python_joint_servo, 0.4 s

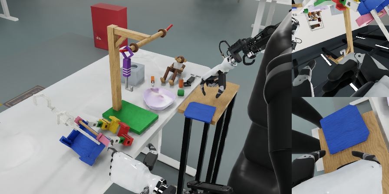R joints 21 -60 27 110 -66 -4 -31, 298 -252 53, -13 55 -82, 94 -19 -27, 52, tips -3 91 204, -5 166 212, -16 119 142, -33 122 143, -50 129 144. L joints 27 36 -67 -98 58 26 -31, 329 287 162, 58 -81 11, 79 59 17, 98, tips 38 72 198, 42 190 206, 41 120 137, 59 124 134, 77 131 132. Camera -9 727 686, 46 -70 -55, -83 -55 1
right.servo_j([0.371, -1.043, 0.477, 1.927, -1.156, -0.076, -0.538])
right.gripper.move(0.052)
right.move_thumb(-0.003, 0.091, 0.204)
right.move_index(-0.005, 0.166, 0.212)
right.move_middle(-0.016, 0.119, 0.142)
right.move_ring(-0.033, 0.122, 0.143)
right.move_little(-0.050, 0.129, 0.144)
left.servo_j([0.466, 0.622, -1.172, -1.702, 1.020, 0.451, -0.543])
left.gripper.move(0.098)
left.move_thumb(0.038, 0.072, 0.198)
left.move_index(0.042, 0.190, 0.206)
left.move_middle(0.041, 0.120, 0.137)
left.move_ring(0.059, 0.124, 0.134)
left.move_little(0.077, 0.131, 0.132)

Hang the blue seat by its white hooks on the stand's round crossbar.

right.servo_j([0.474, -1.277, 0.588, 1.968, -1.073, 0.084, -0.376])
right.move_thumb(-0.003, 0.090, 0.204)
left.servo_j([0.466, 0.527, -1.252, -1.796, 0.689, 0.287, -0.341])
left.gripper.move(0.084)
left.move_thumb(0.039, 0.077, 0.199)
left.move_index(0.043, 0.186, 0.207)
